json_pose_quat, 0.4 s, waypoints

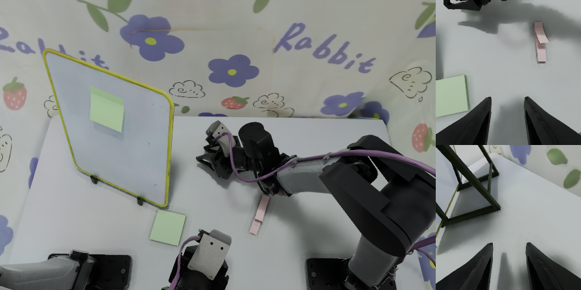R 291 41 45, 26 84 -47, 84 -44 -31, 36. L 44 17 107, 56 -24 -79, -39 -92 -1, 36. Camera 48 -5 710, 38 1 -93, 2 -100 -1
{"right": {"position": [0.291, 0.041, 0.045], "rotation": [0.375, -0.770, -0.375, -0.354], "gripper": 0.036}, "left": {"position": [0.044, 0.017, 0.107], "rotation": [0.062, 0.927, -0.192, 0.318], "gripper": 0.036}}

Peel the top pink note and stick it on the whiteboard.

{"right": {"position": [0.272, -0.011, 0.054], "rotation": [0.330, -0.904, -0.208, -0.173], "gripper": 0.032}, "left": {"position": [0.118, -0.095, 0.070], "rotation": [0.060, 0.927, -0.195, 0.316], "gripper": 0.035}}
